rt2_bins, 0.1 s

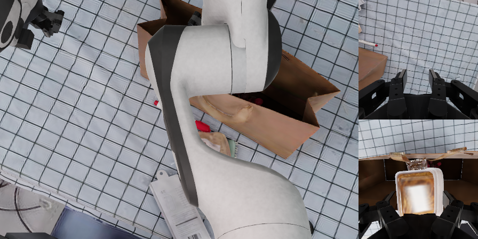R 562 23 324, 1 -1 -100, -11 -99 1, 73. L 460 352 343, 0 0 -100, -21 98 0, 38. Camera 235 -37 1350, 17 8 -98, 41 -91 0

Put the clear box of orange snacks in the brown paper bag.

0 128 128 121 128 128 128 154 128 128 128 128 128 128 141
